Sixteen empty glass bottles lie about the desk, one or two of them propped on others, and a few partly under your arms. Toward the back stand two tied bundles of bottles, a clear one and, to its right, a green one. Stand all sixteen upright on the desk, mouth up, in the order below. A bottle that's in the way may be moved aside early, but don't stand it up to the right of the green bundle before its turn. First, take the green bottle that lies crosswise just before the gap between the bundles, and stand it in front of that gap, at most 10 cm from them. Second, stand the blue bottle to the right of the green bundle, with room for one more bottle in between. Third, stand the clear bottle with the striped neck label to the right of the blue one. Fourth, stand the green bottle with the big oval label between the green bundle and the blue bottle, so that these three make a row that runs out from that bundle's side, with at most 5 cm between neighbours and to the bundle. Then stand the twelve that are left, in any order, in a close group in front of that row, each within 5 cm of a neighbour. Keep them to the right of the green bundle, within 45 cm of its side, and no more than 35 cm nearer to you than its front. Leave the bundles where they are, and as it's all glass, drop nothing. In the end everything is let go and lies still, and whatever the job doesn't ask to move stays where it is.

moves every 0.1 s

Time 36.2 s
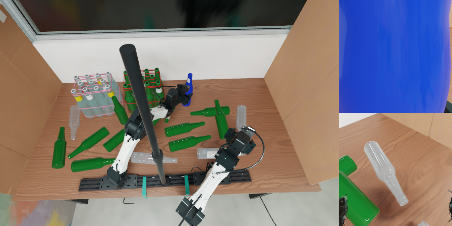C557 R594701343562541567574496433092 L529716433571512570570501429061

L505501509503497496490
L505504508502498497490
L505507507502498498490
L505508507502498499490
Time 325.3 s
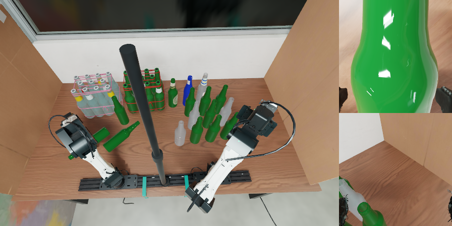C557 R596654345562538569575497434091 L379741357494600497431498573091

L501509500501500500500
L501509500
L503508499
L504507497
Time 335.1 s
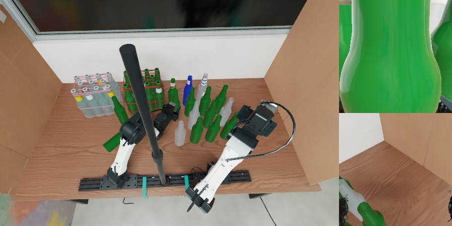C557 R596654345562538569575497434091 L507722409553494585585501447063

L504509497
L503509497
L503509497
L503509497
L503509497
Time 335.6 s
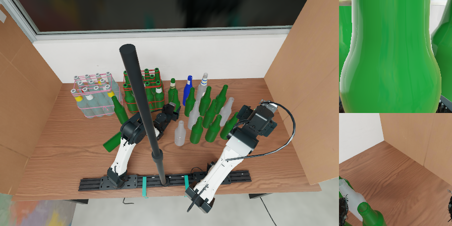C557 R596654345562538569575497434091 L507722409553493585585501447063

L503509497
L502509498
L502508498498502502490
L501508498498502502490
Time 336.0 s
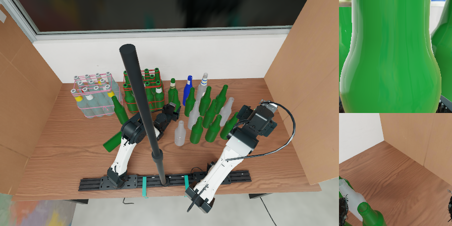C557 R596654345562538569575497434091 L508722409553492584585501447063

L501508498
L501508498
L500508498
L500507498
L500507498
L500507498
L500507498
L500506498
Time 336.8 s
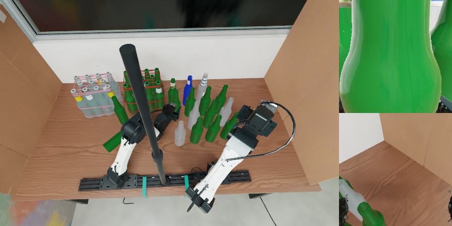C557 R596654345562538569575497434091 L508722409554492584584502446063

L500506498
L500506498
L500505498
L500505498
L500505498
L500504498
L500504499
L499504499
L500504499
L499504499
L499504499
L500504499
L499504499
L500504499
L500503500
L500501501
L500501501499500500528
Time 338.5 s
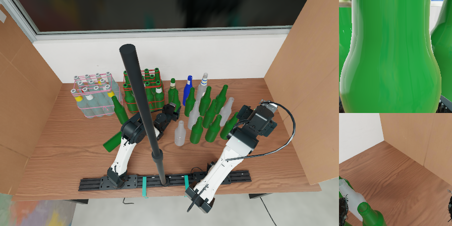C557 R596654345562538569575497434091 L508722409554492584584501446063

L500501501499500500528
L500499501500500500523
L499476507506497496500
L499466510509496494500
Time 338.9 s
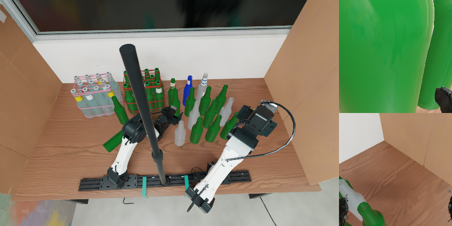C557 R596654345562538569575497434091 L508732407558503581581500442090

L498466511509495494500
L498467511509495495500
L497460506509496495500
L496453501509497494500
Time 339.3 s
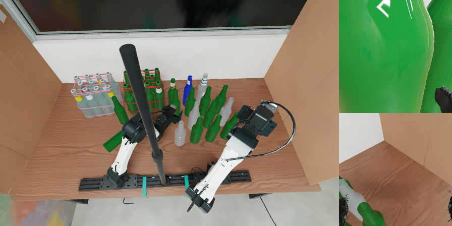C557 R596654345562538569575497434091 L508727408557497582582500443090

L490453488508498495500
L483460477505498497500
L478472469
L477477468
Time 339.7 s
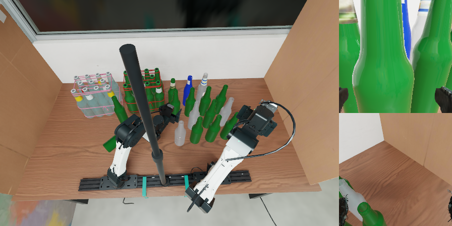C557 R596654345562538569575497434091 L504716401556492582583500444090

L470479476501498501500
L464482484500497502500
L461487486496498507500
L456493488493498511500
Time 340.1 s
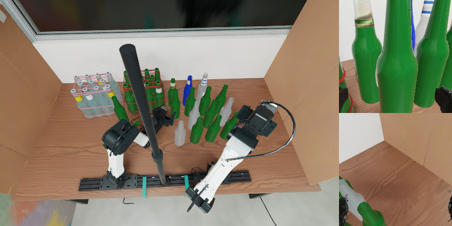C557 R596654345562538569575497434091 L496712394554497584584501446090

L458493487492500512500
L462494487491501513500
L465499487490502514500
L467499487491502514500
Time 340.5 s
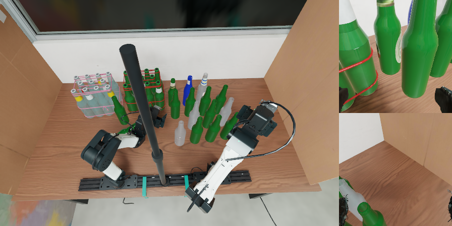C557 R596654345562538569575497434091 L482712390551519584585505447090

L468500488491503514500
L468500489490503514500
L468497490490503513500
L470490493492503513500
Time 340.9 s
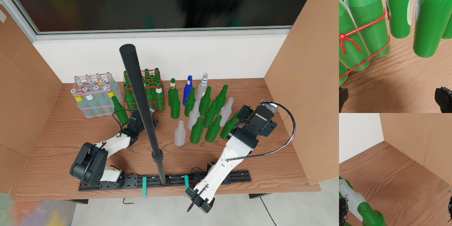C557 R596654345562538569575497434091 L468716383545547576583509445090

L470487494492504513500
L468488493491504514500
L467489493491504514500
L467489493491504515500
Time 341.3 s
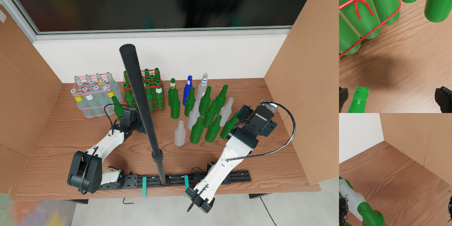C557 R596654345562538569575497434091 L456717377536568564581511443090

L468494493490504514500
L469498494489504514500
L467500493487504514500
L465502492485504515500
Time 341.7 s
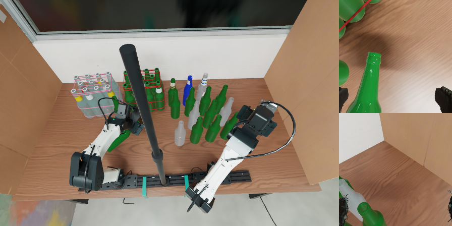C557 R596654345562538569575497434091 L445717372526584548578511439090

L462501492485504516500
L460499493486504516500
L471498498492504512500
L473498498493504511500
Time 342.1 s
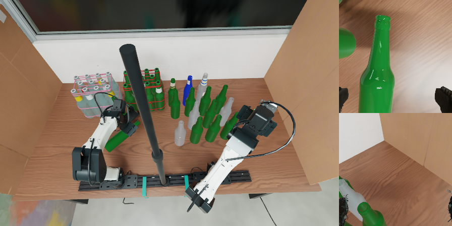C557 R596654345562538569575497434091 L435716368515593532575510435090

L474498494491504511500
L473499494490503511500
L480499499494503508500
L482499499495502507500
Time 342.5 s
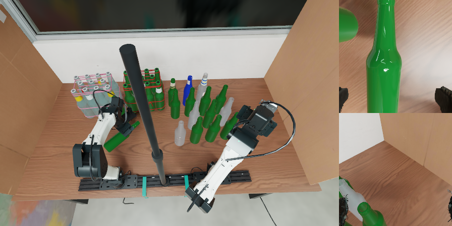C557 R596654345562538569575497434091 L430716366508597523573510432090

L483499498495502507500
L483499498494502506500
L484499499495501506500
L485499499495501505500
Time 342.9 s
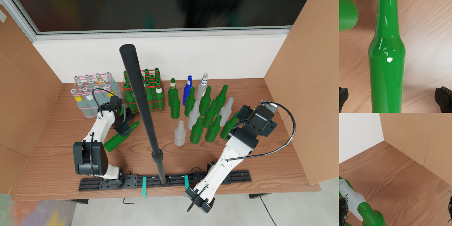C557 R596654345562538569575497434091 L426715364503599517571510430090

L486499498495501505500
L486499498495501505500
L488499499496501504500
L490499500498500503500
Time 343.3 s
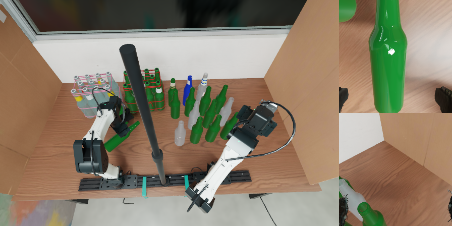C557 R596654345562538569575497434091 L424715363500599512570509429090

L492499501
L494499501
L495499501
L495499501
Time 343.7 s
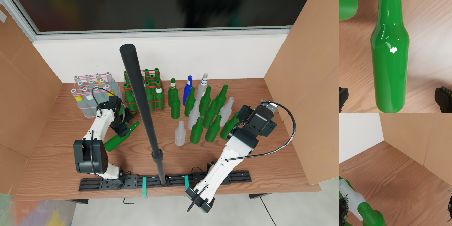C557 R596654345562538569575497434091 L423715363499599512570509429090

L496500501
L497500501
hold
hold
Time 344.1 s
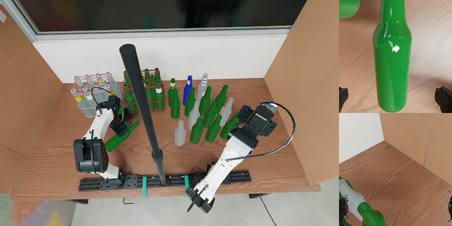C557 R596654345562538569575497434091 L422715364498599512570509429090

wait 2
L499515497498500500500
L497530495496500500500
L496536492494500500500
L496541490494500500500
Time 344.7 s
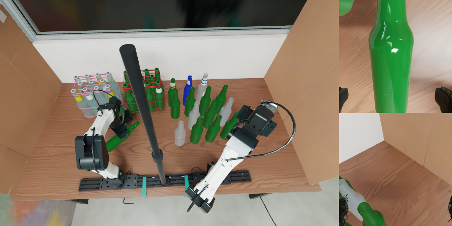C557 R596654345562538569575497434091 L421720364498600509570508429090

L497541493496500500500
L497542493497500500500
L497540491496500500500
L498532491497500500500
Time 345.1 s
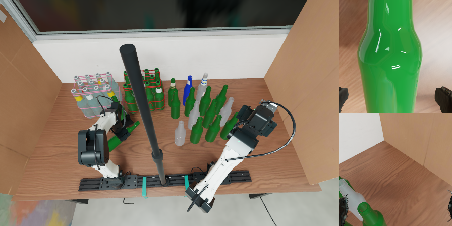C557 R596654345562538569575497434091 L420733364498600508570507429090

L498527491
L499523492
L499522492
L499519492
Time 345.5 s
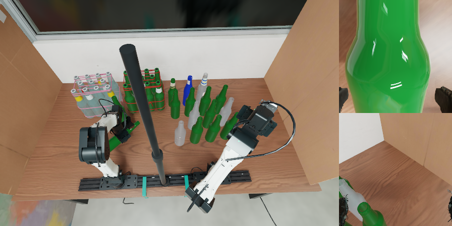C557 R596654345562538569575497434091 L420739364498600508570507429090

L500516491
L500512494
L500509498500500500500
L500508501502500500500
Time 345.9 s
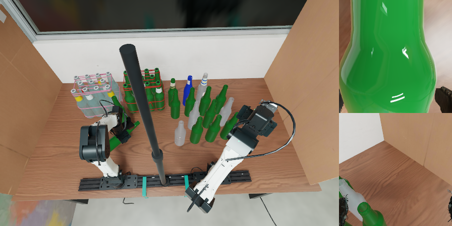C557 R596654345562538569575497434091 L419741365498600509570508429090

L500506502
L500506498
L500507496
L500505496
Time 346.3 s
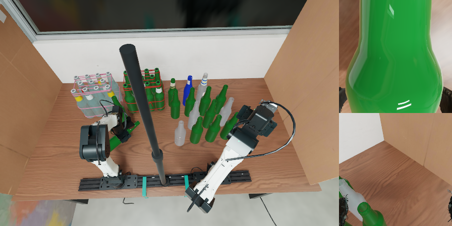C557 R596654345562538569575497434091 L419741366498599510570508429090

L500505496
L500505496
L500505496
L500505495
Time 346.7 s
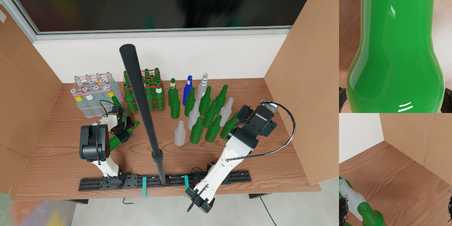C557 R596654345562538569575497434091 L419742366498599510570509429090

L500504495
L500502497
hold
hold
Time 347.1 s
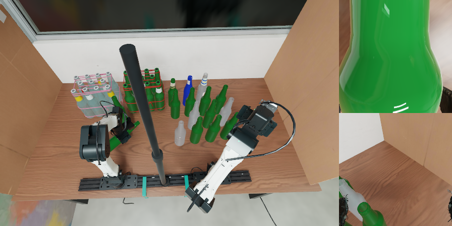C557 R596654345562538569575497434091 L419742365498600510570508429090

hold
L500500500501501500460
L500501500501501500460
L500500500500500500460
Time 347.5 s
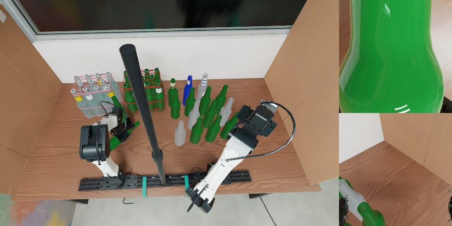C557 R596654345562538569575497434091 L419743365498599510570509429065

L500500499500500500460
L500500500500500500460
L500500500500500500460
L501493502502500500490
L502486505504500500490
L502479509506500500490
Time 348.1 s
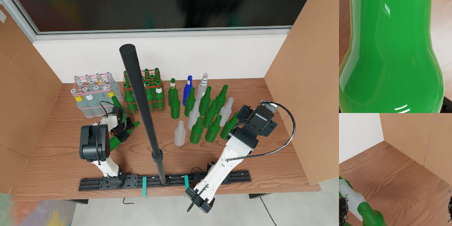C557 R596654345562538569575497434091 L419743365498599510570509429065

L502471514508501500490
L503462513508501500490
L504454514508501500490
L508449517510502499490
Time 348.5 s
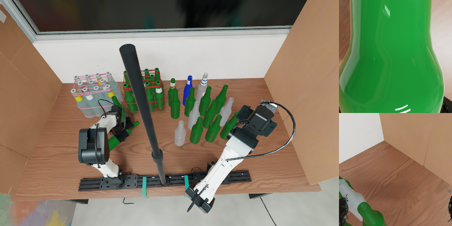C557 R596654345562538569575497434091 L419736363498600509570508429065

L513447518512503498490
L515459515510503496490
L516471512508502494490
L516479510506502493490
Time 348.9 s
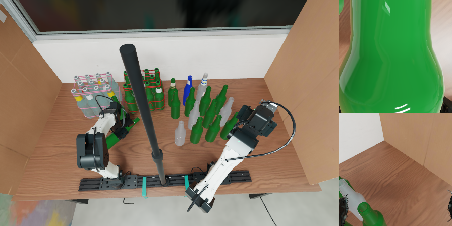C557 R596654345562538569575497434091 L421729364501599512569508428065

L516481508506502493490
L517481509506502493490
L517481509506502493490
L514481509506501495490
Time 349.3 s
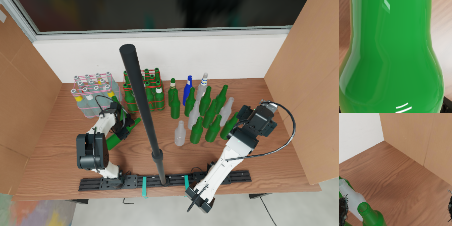C557 R596654345562538569575497434091 L424729363506599511569504428065

L511481510506501496490
L509481510506501497490
L508481511507501498490
L507481512507500498490
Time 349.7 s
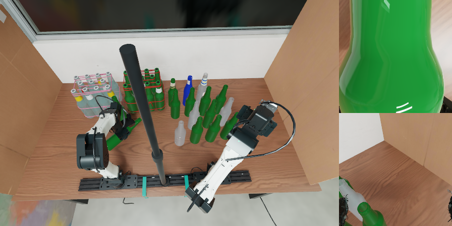C557 R596654345562538569575497434091 L424729363507599511569503427065

L507481511507500498490
L506483510506500498490
L504489507504500499490
L502496503
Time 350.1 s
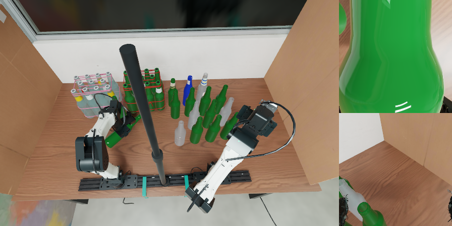C557 R596654345562538569575497434091 L426725365508598516568506427065

hold
hold
hold
L512497503503502495490
L523495505505504490490
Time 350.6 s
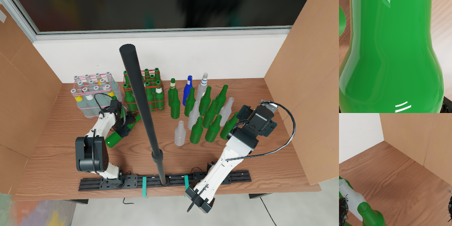C557 R596654345562538569575497434091 L427725366510598517568506427065

L535493506507506484490
L541493508509507480490
L545494506508508478490
L546497502506508478490
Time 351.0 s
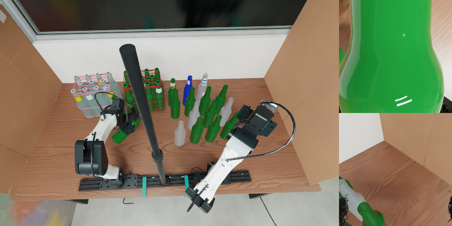C557 R596654345562538569575497434091 L439721371528592528563504422065

L547499499505508477490
L547498499505508477490
L547496498504509476490
L547495497504510476490
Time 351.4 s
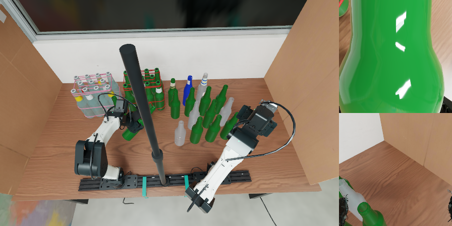C557 R596654345562538569575497434091 L452719375549580534557501418065

L547495496503510476490
L547494495503510476490
L546493495502511476490
L545494494501512476490
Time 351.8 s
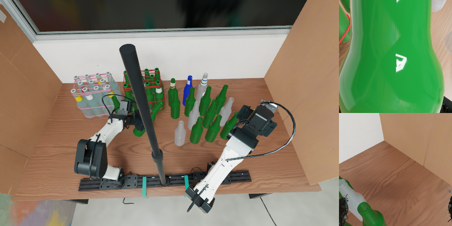C557 R596654345562538569575497434091 L464716378566566537549500413065

L544495494500512476490
L544498492498513477490
L543499491497514478490
L542499491497514479490
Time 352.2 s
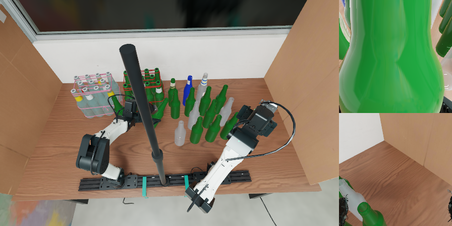C557 R596654345562538569575497434091 L478710382582545535539501408065

L540499491497515479490
L539499490496515480490
L537502489496516481490
L536503489495516482490
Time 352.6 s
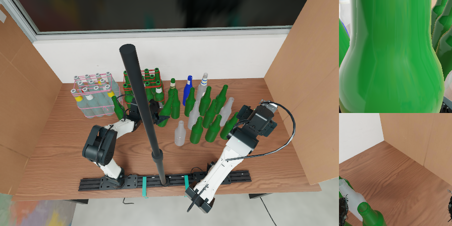C557 R596654345562538569575497434091 L492704385594521526526504403065

L534507490495515484490
L532509492495514486490
L530515494495513488490
L530518498496512489490
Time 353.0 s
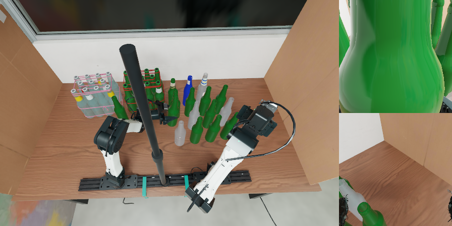C557 R596654345562538569575497434091 L505704384599502512512505401065

L524528500495510492490
L517535501494507495490
L509532500494504498490
L504528500496502499490
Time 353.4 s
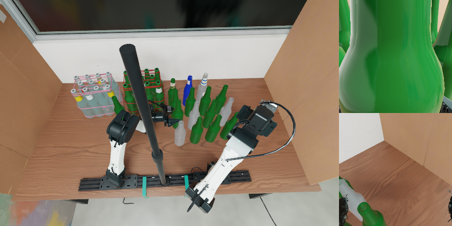C557 R596654345562538569575497434091 L512714385600494503503501400065

L501522501
L500522501
L500523501
L499520501
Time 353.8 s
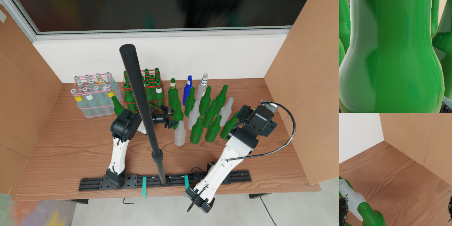C557 R596654345562538569575497434091 L512718385600494502502500400065

L499517501
L499515501
L499516501
L499517501
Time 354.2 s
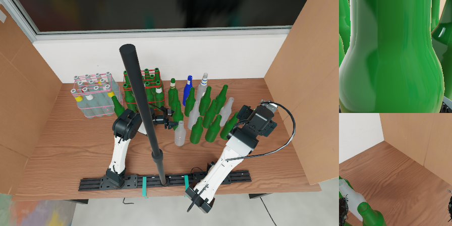C557 R596654345562538569575497434091 L512721385600494502502501400065

L499516501
L499512501
L498508500
L498508500
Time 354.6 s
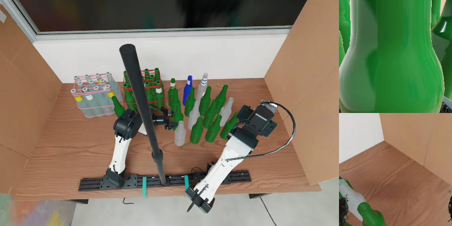C557 R596654345562538569575497434091 L512723385600494502502500400065

L498508500
L498508500
L499508500
L499507500
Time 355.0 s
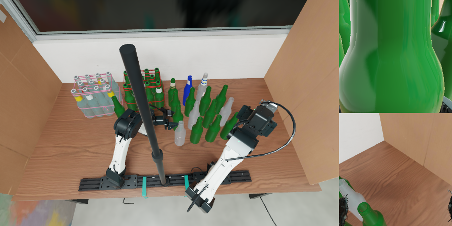C557 R596654345562538569575497434091 L512723385600493502502502400065

L499507500
L499507500
L499507500
L500507500
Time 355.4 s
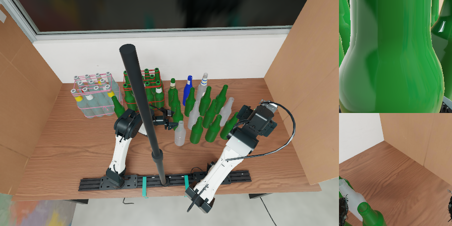C557 R596654345562538569575497434091 L512723385600492502502502400065

L500507500
L499506500
L499506499
L499506499
L499506499
L499506499
L499506499
L500505499
L500505499
L499505499
L499505500
L499505499498499501524
